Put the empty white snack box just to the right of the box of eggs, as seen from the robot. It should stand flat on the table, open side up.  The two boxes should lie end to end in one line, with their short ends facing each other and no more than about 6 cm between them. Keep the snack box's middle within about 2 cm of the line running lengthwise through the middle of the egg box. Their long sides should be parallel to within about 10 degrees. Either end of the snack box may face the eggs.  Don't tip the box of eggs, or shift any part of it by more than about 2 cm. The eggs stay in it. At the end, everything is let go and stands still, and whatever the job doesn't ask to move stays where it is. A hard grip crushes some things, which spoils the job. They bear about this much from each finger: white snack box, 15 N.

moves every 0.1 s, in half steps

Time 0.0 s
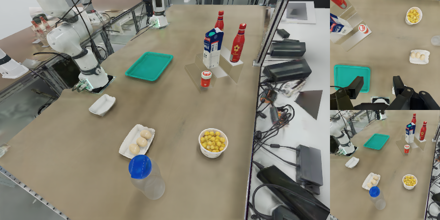C549 R484544406497600502466501406065e378491450

R480518500500510503480
R462536502502522504480
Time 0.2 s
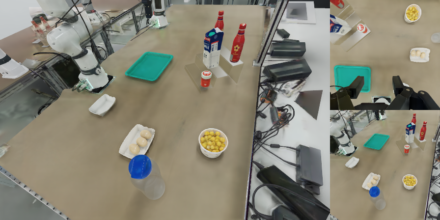C549 R482547406496600503461501408059e376490451

R430566504501534506482
R416580506500544507489
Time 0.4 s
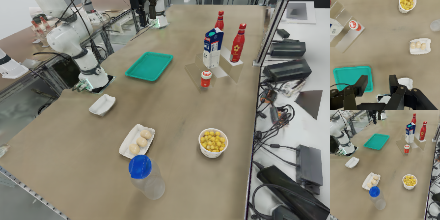C549 R474554406493600504447500415046e371489453

R408590507499548509500
R412586503499548509500
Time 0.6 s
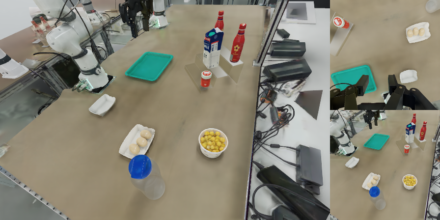C549 R464563407490599505433497426044e364489456

R412586503499546509500
R410586504499546509500
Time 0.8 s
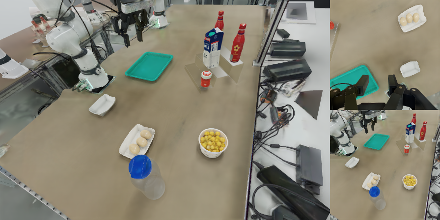C549 R454572407487599507421494440044e359489459

R412586505496546509500
R412586503495546511500
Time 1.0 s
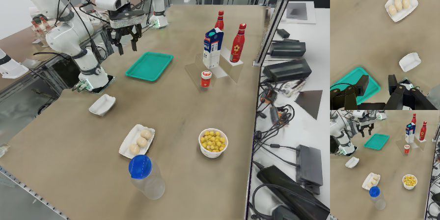C549 R445581408484598509411490455044e354489462

R413586504495546511500
R413586504495546511500
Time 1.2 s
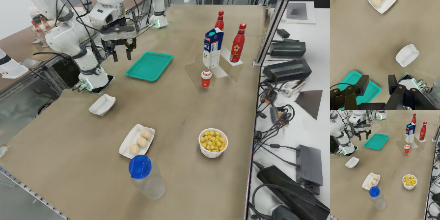C549 R435591408481598510405485472044e351490464

R413586504493546513500
R412586503492546514500
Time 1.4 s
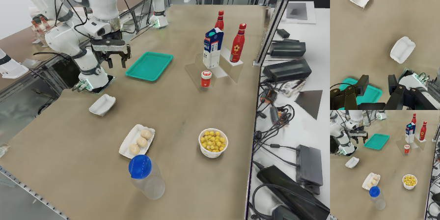C549 R426600409478597512403479490044e349490467

R414586502491544513500
R414586502491544513500
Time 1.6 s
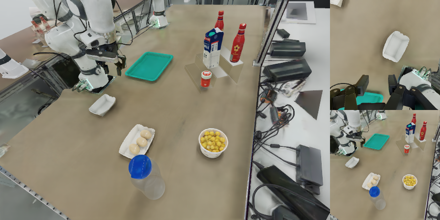C549 R416609409475596513404474507044e349491468

R414586502489544515500
R414588502489544515500
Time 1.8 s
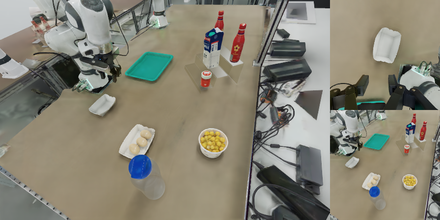C549 R409616410473595514407470520044e349491470

R428580500489536512500
R438568500490530510500
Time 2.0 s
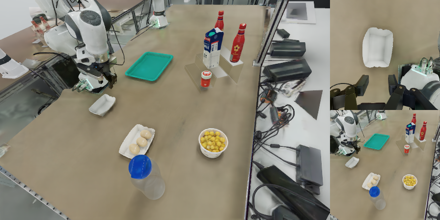C549 R399626410470594515414466538044e351490469

R458548499494516505500
R468536499
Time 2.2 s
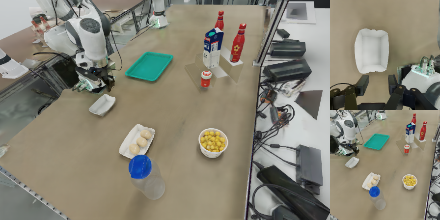C549 R395631410469594515416465542044e352490469

R487518498
R495506496
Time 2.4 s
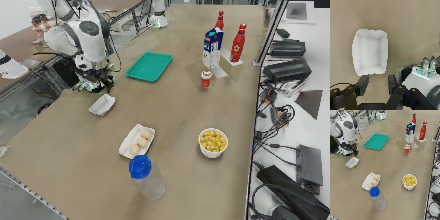C549 R394633410469594515416466542044e353490469

hold
hold
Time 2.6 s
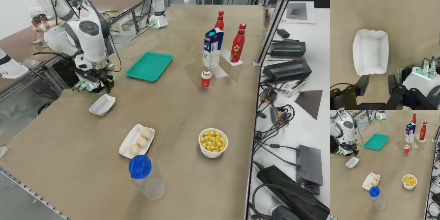C549 R394633410469594515416466542044e353490469

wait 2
R505506514502500501500
R509514529
